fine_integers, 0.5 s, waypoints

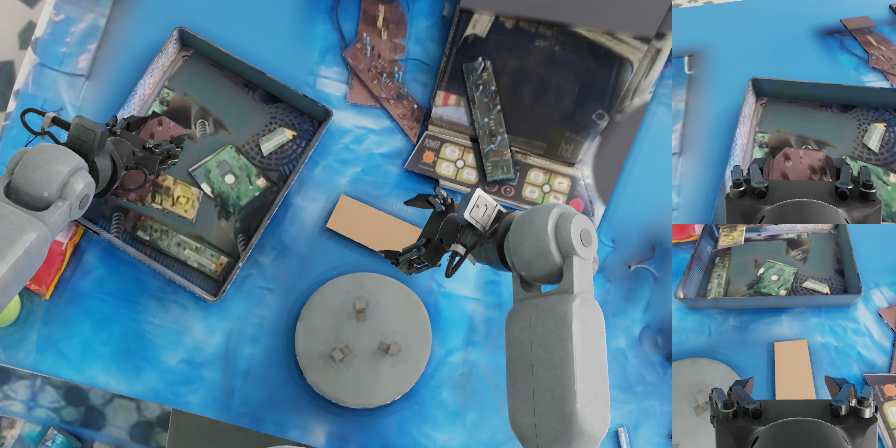R 441 -66 96, 17 57 -80, 93 -36 -6, 81. L 552 281 90, 58 -26 -77, -34 -94 7, 65. Camera 115 -20 1451, 23 3 -97, 11 -99 0
44091,-6602,9572,-22004,-14796,-6853,8140,55157,28060,9016,27629,-4502,9749,6479

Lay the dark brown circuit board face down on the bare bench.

36142,-9302,16562,-20544,-8530,-6449,8312,45012,13857,18243,22490,-28,9571,2404
